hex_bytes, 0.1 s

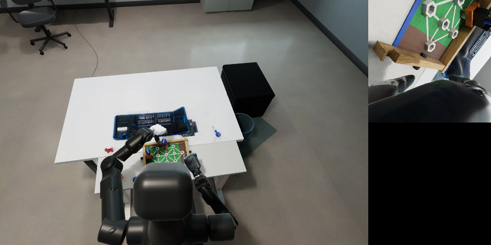R 48 1146 531, -21 70 68, -61 -64 47, 46, tips -34 82 169, -36 147 180, -33 94 115, -52 94 112, -70 99 108. L -122 1098 629, 15 98 -12, 52 2 85, 49, tips 3 84 165, 5 153 179, 14 99 111, 32 102 111, 50 107 111. Camera 1237, 1 82 57, 100 -2 0

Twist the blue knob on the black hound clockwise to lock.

8B98C088983E7856F86478008008008008008008008008008008008008008008007D68097E97D893689C5FB800800800800800800800800800800800800800800800
